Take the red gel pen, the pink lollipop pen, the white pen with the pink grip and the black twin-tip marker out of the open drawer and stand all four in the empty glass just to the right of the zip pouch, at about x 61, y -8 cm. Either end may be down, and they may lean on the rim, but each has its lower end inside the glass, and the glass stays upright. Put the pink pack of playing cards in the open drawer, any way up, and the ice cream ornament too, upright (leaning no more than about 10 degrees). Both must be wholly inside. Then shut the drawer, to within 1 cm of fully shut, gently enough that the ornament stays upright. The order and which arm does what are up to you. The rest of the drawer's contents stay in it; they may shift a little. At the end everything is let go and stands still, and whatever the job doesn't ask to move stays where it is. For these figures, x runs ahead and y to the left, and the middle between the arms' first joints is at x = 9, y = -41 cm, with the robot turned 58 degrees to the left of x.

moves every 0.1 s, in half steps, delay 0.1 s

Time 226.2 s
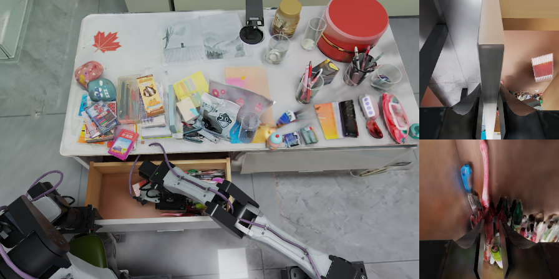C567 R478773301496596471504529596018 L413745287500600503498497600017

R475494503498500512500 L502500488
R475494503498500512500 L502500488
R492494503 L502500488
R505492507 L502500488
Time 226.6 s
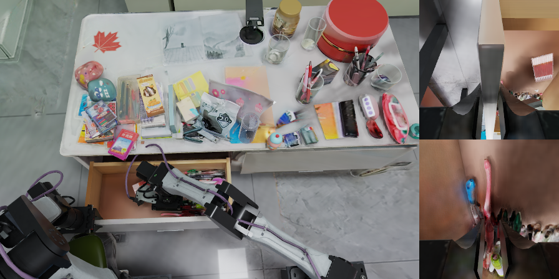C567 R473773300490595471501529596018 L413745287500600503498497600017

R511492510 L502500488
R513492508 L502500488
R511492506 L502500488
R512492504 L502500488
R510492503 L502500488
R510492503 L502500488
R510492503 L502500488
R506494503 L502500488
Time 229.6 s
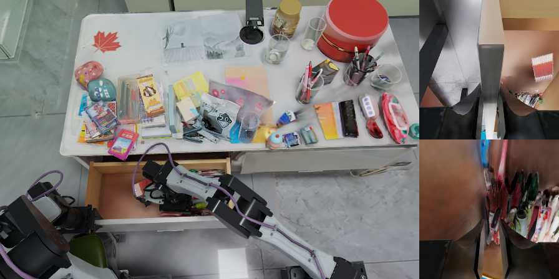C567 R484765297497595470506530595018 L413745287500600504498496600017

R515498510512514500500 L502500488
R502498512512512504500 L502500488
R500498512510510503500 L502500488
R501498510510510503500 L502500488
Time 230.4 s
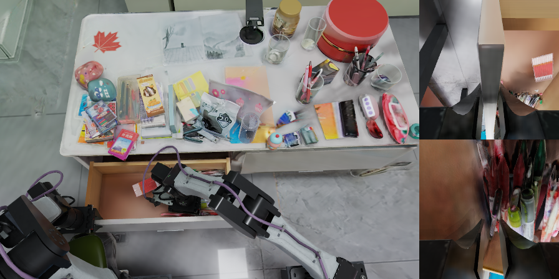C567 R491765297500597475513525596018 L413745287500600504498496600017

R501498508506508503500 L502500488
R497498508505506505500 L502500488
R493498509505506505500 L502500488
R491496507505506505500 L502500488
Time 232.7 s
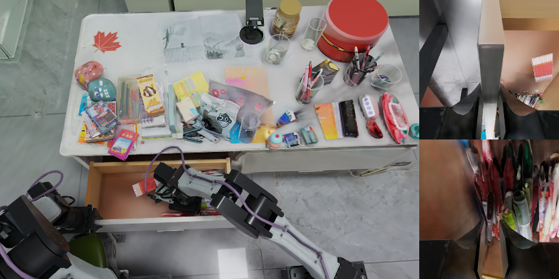C567 R490766299494598480518521596018 L413745287500600504498496600017

R513548481495500493500 L502500488
R515548482495500493500 L502500488
R515548482495500493500 L502500488
R517548480493500491500 L502500488
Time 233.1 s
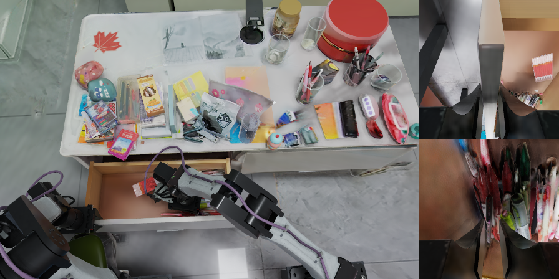C567 R490766299493598481518520596018 L413745287500600504498496600017

R519548478493498491500 L502500488
R519548478493498491500 L502500488
R517544480493498491494 L502500488
R515538482495498493494 L502500488
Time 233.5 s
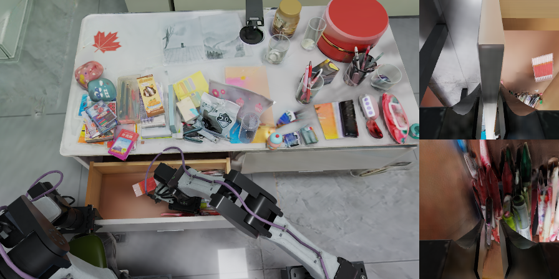C567 R491768299494598480518521596018 L413745287500600504498496600017

R507522491 L502500488
R498510498 L502500488
R498508498 L502500488
R498508498 L502500488
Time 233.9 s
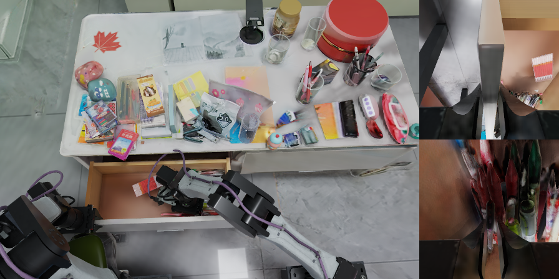C567 R492771297497598478519522596013 L413745287500600504498496600017

R500508498 L502500488
R498508498 L502500488
R500508498500500500487 L502500488
R500508498500500500487 L502500488
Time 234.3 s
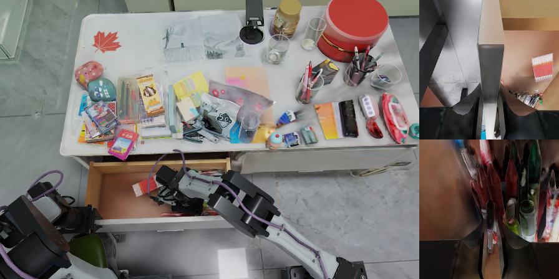C567 R492771297497598478519522596011 L413745287500600504498496600017

R501506496498500500492 L502500488
R503506496498500500492 L502500488
R503506494498500500492 L502500488
R503506494 L502500488
R503506494 L502500488
R503506494 L502500488
R503506496 L502500488
R503506494 L502500488
R503506494 L502500488
R503506494 L502500488
R503506494 L502500488
R503506496 L502500488
R503506496 L502500488
R503506496 L502500488
R503506494 L502500488
R503506496 L502500488
R502498498 L502500488
R500492498 L502500488
R500478500 L502500488
R500466500 L502500488
R496448503 L502500488
R493428507 L502500488
R488394515 L502500488
R483360522 L502500488
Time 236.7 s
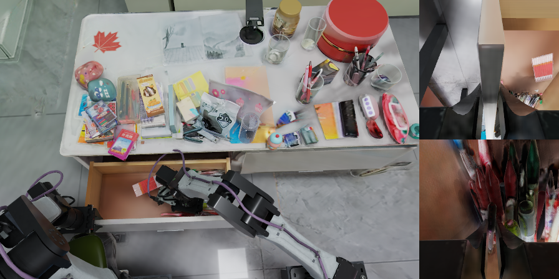C567 R492771298497598478519522596009 L413745287500600504498496600017

R482324528504494501492 L502500488
R485340524506494503492 L502500488
R491326525510490503492 L502500488
R503320527514486500492 L502500488
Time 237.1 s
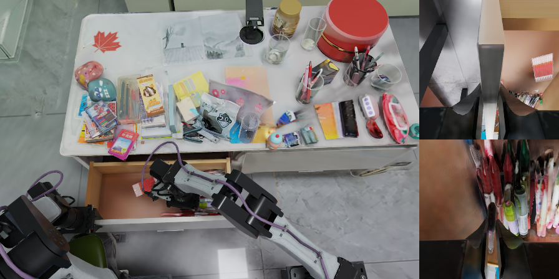C567 R489759300497598479518522596009 L413745287500600504498496600017

R509348521512488498492 L502500488
R511332524516486498492 L502500488
R512362518514488498492 L502500488
R515342520517484496492 L502500488
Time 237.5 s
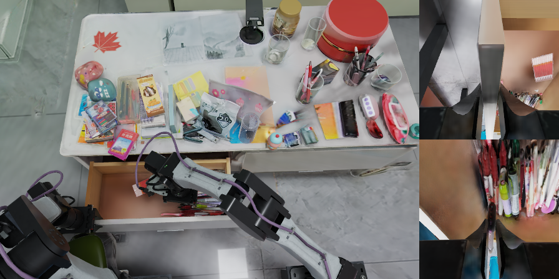C567 R488747303498598482513518597009 L413745287500600504498496600017

R515322522521480497492 L502500488
R514338516518484498492 L502500488
R516322516522482501492 L502500488
R519356509516486498492 L502500488
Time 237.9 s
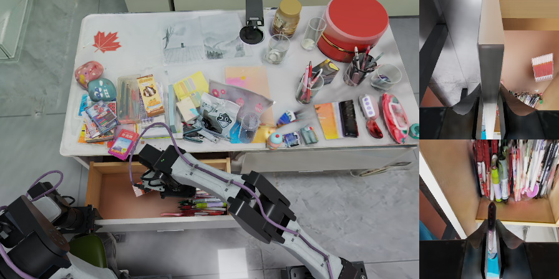C567 R488734306499599489507511599009 L413745287500600504498496600017

R523340511519482496492 L502500488
R521366507514486498492 L502500488
R524382501512490498492 L502500488
R525402497508494499492 L502500488
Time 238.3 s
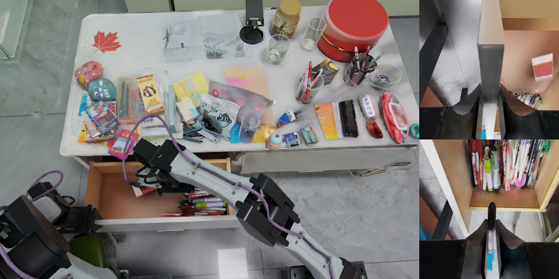C567 R488724308500600494502506600009 L413745287500600504498496600017

R523414497508494499492 L502500488
R516416498508496501492 L502500488
R514416498508496501492 L502500488
R510420497508496503492 L502500488
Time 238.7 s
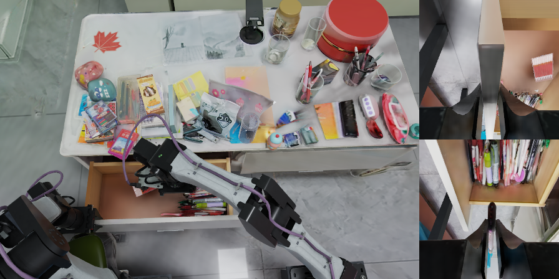C567 R489722308502600494500506600009 L413745287500600504498496600017

R508434499507498505492 L502500488
R506456499503498504492 L502500488
R504482499 L502500488
R504504499 L502500488
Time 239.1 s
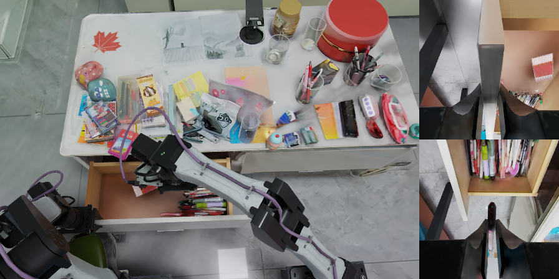C567 R490711308500600498498502600009 L413745287500600504498496600017

R502512500 L502500488
R502512500 L502500488
R500512500 L502500488
R500512500 L502500488
R500512500 L502500488
R500510500 L502500488
R500510500 L502500488
R500510500 L502500488
R500510500 L502500488
R522498515505508507492 L502500488
R544484530510516515492 L502500488
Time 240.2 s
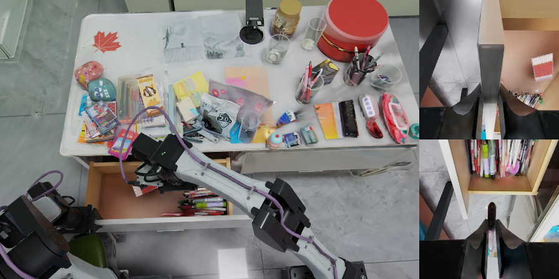C567 R491711308501600498498502600009 L413745287500600504498496600017

R551466539515520522492 L502500488
R540428566527524538492 L502500488
R528412574534524545492 L502500488
R526424566531522542492 L502500488
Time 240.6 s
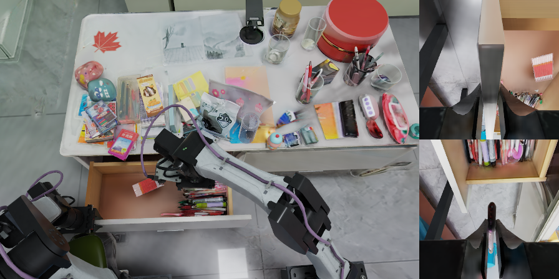C567 R503711310498600499507501600009 L413745287500600504498496600017

R528434564529522540492 L502500488
R534440565529522538492 L502500488
R530442560527520538492 L502500488
R530434562529520540492 L501500492496500497540
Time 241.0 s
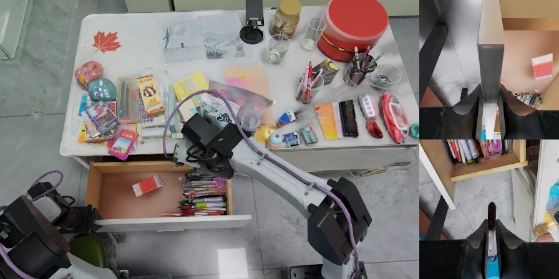C567 R513705317487599510519493598009 L413745287500600504498496600017

R530428566531520542492 L500500498496500497540
R528432562529520540492 L499502504498498498540
R532430565531520540492 L485514534508494503521
R534428565531518540492 L480516548513492506515
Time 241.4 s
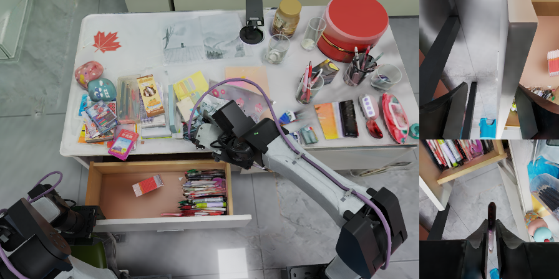C567 R522699324477595521533487594009 L416743282504600495502504600064

R530430562531516538492 L472518559517492510506
R534426565533518539492 L468494562519492513500
R534424567533518539492 L466470562519490513500
R532424563533516537492 L466456562520490513500
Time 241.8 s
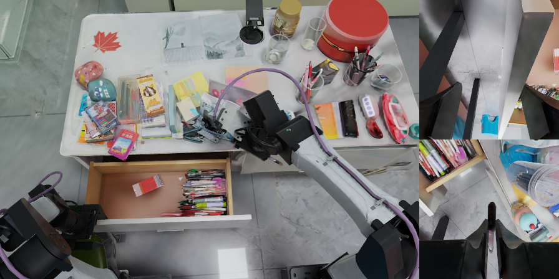C567 R531695330470590530544485589009 L417742280506600493502507600074

R535420567535516537492 L467454566522496513500
R538418566535516537492 L474460563521500511500
R536420563535516537492 L478470562521504509500
R538416566537516537492 L479474568525510511500
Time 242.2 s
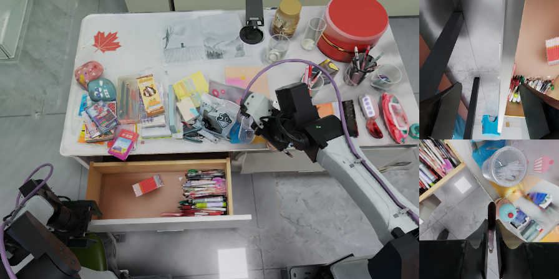C567 R540689337464584541556484582009 L416733282504600495503505600074

R538414566537518537492 L478476574528516514500
R536414563538518535492 L478480578528516514500
R540410566537518537492 L475482585532520514500
R542406566539518537492 L474484589534524515500
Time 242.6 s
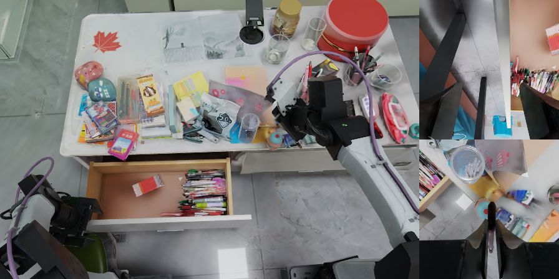C567 R551684345459574554568485572009 L417726283502600497514503599074

R540406564540516536492 L476486590536524515500
R542404562542518534492 L475484596538526515500
R544400562542518534492 L477482600541528513500
R542398560542516532492 L477484600541526513500
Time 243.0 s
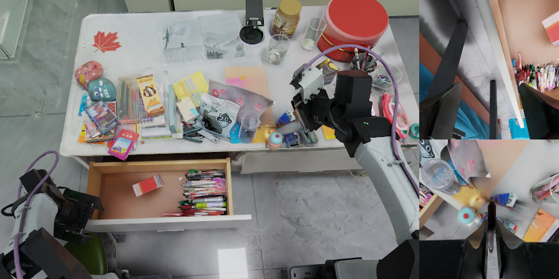C567 R559680351458565563577488563009 L418723285499600501528499596074

R546396565542518532492 L478482604543528512500
R548396567542518532492 L480478608545530512500
R542402564540516530492 L478480608543528512500
R545406574541514528492 L479476612545530514500
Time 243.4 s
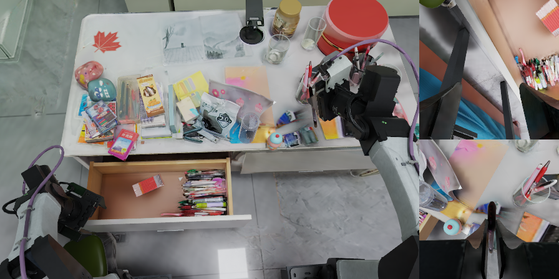C567 R570672359460552575586494550009 L419720287497600507545495589074

R543410584539514527492 L479474614547534514500
R538418580535512523492 L479474612547530512500
R532416591536510519492 L479472616549530513500
R525414600538508515492 L480470620551532513500
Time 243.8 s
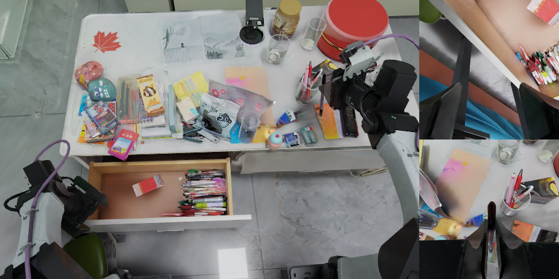C567 R577671366462544581591500542009 L420718290497599512559492580074

R519416597537506513492 L480470620549530511500
R521428598533504510492 L479466626553534511500
R523430600531504508492 L481460631553538513500
R519428585529502506492 L481466625551530511500
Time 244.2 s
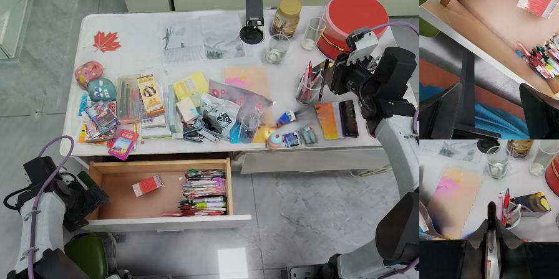C567 R580669377463538585592504538009 L421715293498598518572488569074

R520434579528502504492 L483462627553534511500
R522436578526500501492 L485458627553538511500
R522448578526500501492 L488452634557544512500
R517466567522500501492 L490446640559548512500
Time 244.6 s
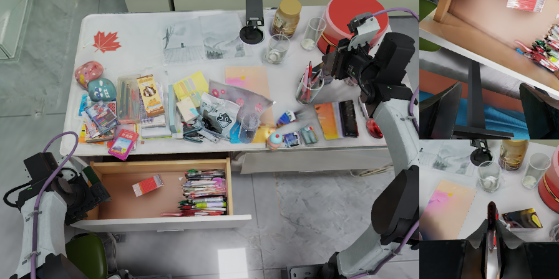C567 R582668390464534587593504537009 L423711297501597526585485551074

R510486548520498503492 L492444638561550512500
R504486543522498501492 L492444638561552512500
R503468535526498501492 L494442638561552512500
R502456529526498501492 L494438640561554512500
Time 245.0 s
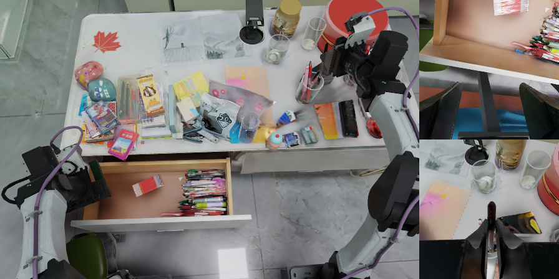C567 R584674394464536586593505536009 L424707301506594533594483530074

R501452524524498501492 L496438641561554512500
R501458520520498501492 L498440637559554510500
R500460518520498503492 L503446633557552510500
R500460518520498503492 L505450632556552507500
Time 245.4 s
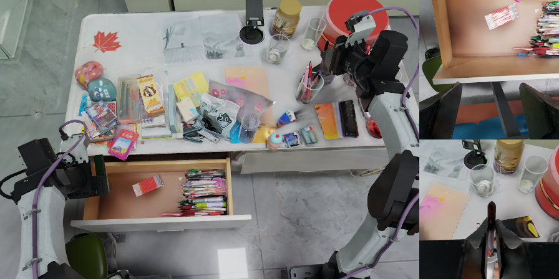C567 R584673396464533587593504537009 L425701309513590543599486500074

R500464516518498500492 L507458630554550507500
R502472512514500500492 L507466630552550505500
R503480508510500499492 L509486628548546502500
R503488506506500499492 L509500628546542502500
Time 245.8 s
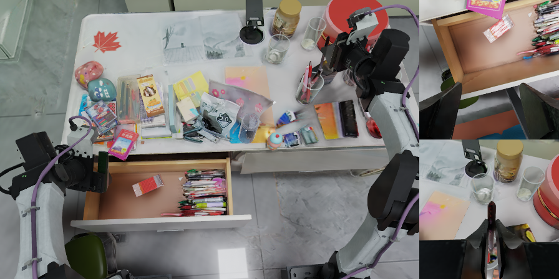C567 R583669397463528589593502537009 L427698314521585548596490475074

R504494503 L506514624542530502500
L502518623542520500500
L499522617540510499500
L500524609539506497500
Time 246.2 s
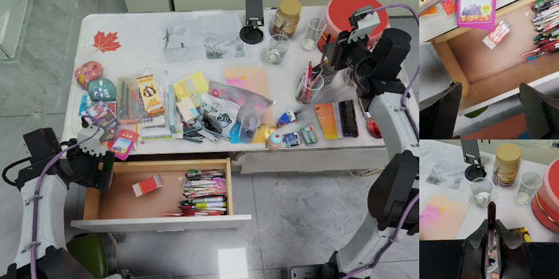C567 R583668398463526589593501538009 L429701318526584547592492462074

L503524601535504495500
L501518599535504495500
L501516599535504495500
L502514595533502494500
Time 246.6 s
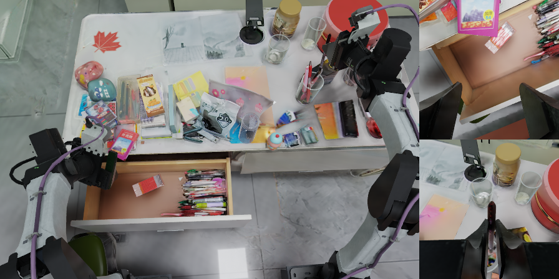C567 R584668398463526589593501538009 L429705320527584548591494460074

L504516595533502494500
L504516593533502494500
L504512589531502494500
L503506587531500494500
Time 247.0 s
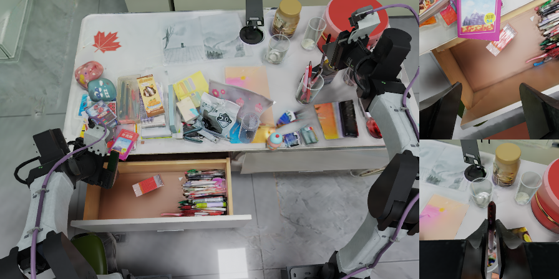C567 R584668398463526589593501538009 L429708321527583549591495459074

L501502587531500494500
L501500585531500492500
L501500583529500492500
L503502583529500492500
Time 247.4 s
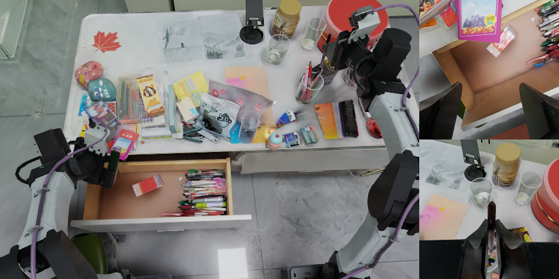C567 R584668398463526589593501538009 L429708322527583549591495459074

L500498579529500494500
L494486576531500498500
L487478569532498504500
L482474562529498506500
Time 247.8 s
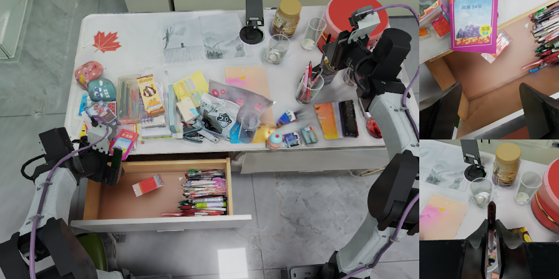C567 R584668398463526589593501538009 L431711325532581550590490459074

L481476554525500509500
L480482544521500509500
L481484536517500508500
L484486528515500508500
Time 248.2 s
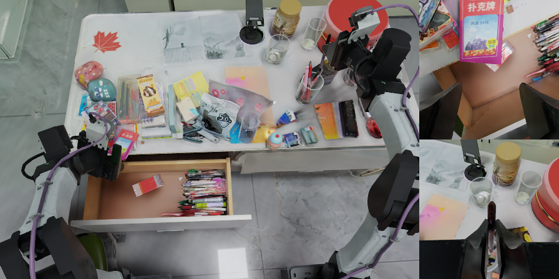C567 R584668398463526589593501538009 L431710329532577555591493458074

L489488521511500506500
L492492513507500505500
L495496505
L496498501
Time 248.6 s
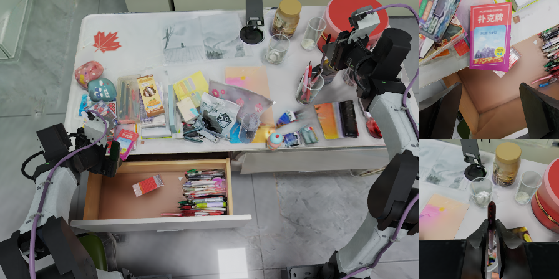C567 R584668398463526589593501538009 L430709332530575559591497458074

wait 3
R500514498
R501528494
R503544492
R504556488
R503556490
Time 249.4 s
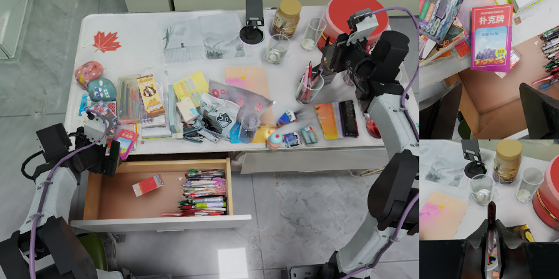C567 R584670397463527589593502538009 L429708332530575560591497458074

R505548493
R503546494506500499492
R503546492508500499492
R501544492508500499492
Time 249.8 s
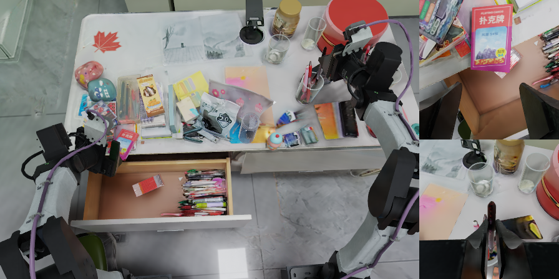C567 R584678395464529589593503537009 L429708332530575560591497458074

R503538494508500499492
R501528496508498499492
R500516498508498499492
R501514496506498501492
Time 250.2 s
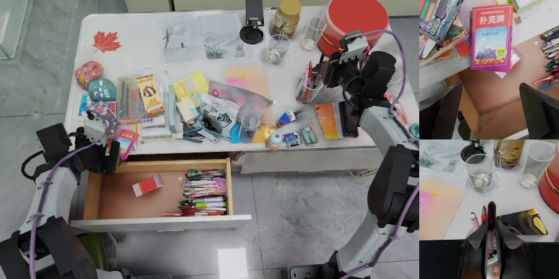C567 R585685395464528589593502537009 L429708332529575560591497458074

R499518494
R499522492
R497528490
R495528489
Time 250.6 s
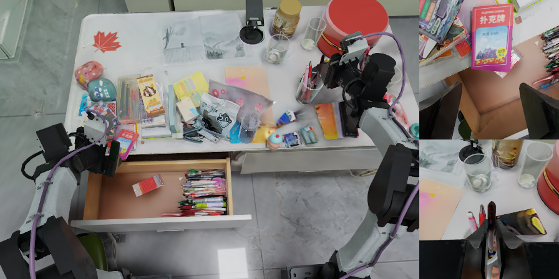C567 R585686395465527589593502536009 L429708332529575559591498458074

R495526491
R495518491
R495512493
R495508493504498501514
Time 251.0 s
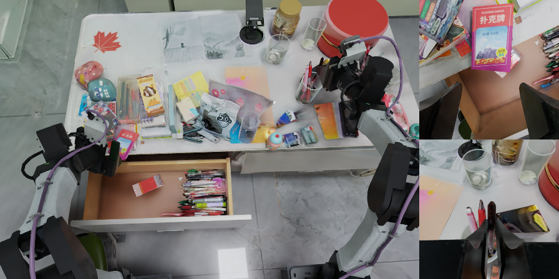C567 R585689394465528589593502536009 L429709332529575559591498458074

R495510493504498501511
R495510491504498501509
R495510491
R495508493
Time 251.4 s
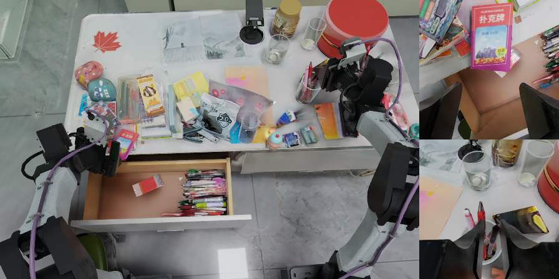C567 R585689394465525590593501536020 L429709332529575559591498458074

R495508493
R495508493
R495510493
R497510494
